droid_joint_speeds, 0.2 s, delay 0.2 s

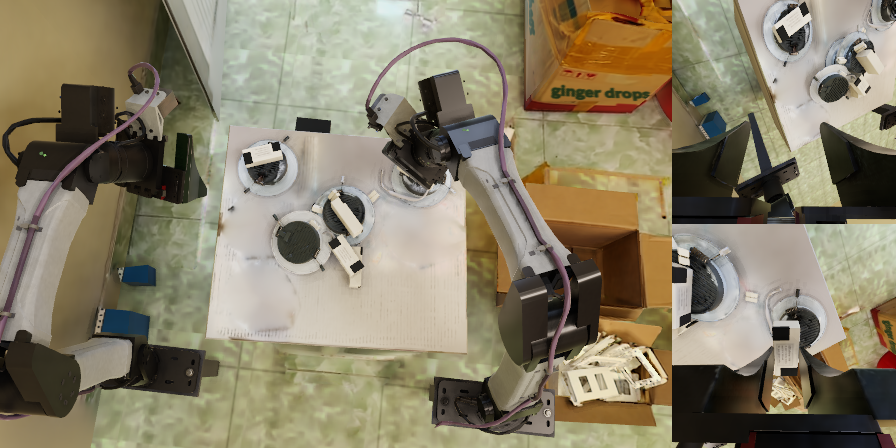R joints 22 111 92 -51 -13 -38, 388 -134 117, 24 34 -91, 88 -47 5, 30. L joints 2 81 72 -56 25 6, 294 251 185, 39 -42 -82, -24 -91 35, 86. Camera 31 -28 1037, 25 3 -97, 11 -99 0

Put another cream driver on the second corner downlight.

[-0.13, 0.36, 0.44, -0.20, -0.01, -0.25, 1.00, 0.00, 0.00, 0.00, 0.00, 0.00, 0.00, 0.00]
